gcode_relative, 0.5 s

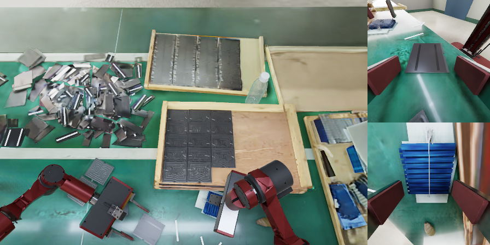R 470 -109 37, 0 0 -100, 95 -31 0, 71. L 422 162 19, -42 -78 -47, -88 47 0, 84. Camera 404 8 804, 42 1 -91, 1 -100 -1

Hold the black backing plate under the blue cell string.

T1 G91 G1 X0.0 Y0.3 Z-5.0 A0.0 B0.0 C0.0 S69.8
T2 G91 G1 X0.0 Y0.1 Z-1.5 A-0.2 B0.1 C0.4 S82.5
